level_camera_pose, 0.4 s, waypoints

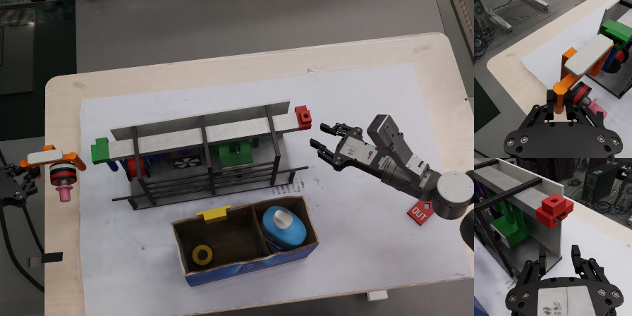R 166 892 382, -80 26 55, 56 0 83, 32. L -382 871 307, 52 42 75, 82 1 -58, 14. Camera 1030, 0 93 36, 100 0 0
R542723345420526555556500583032 L405718327552542575582501442014

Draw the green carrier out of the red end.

R541723345420525555557500582033 L413726328552542575582500443000
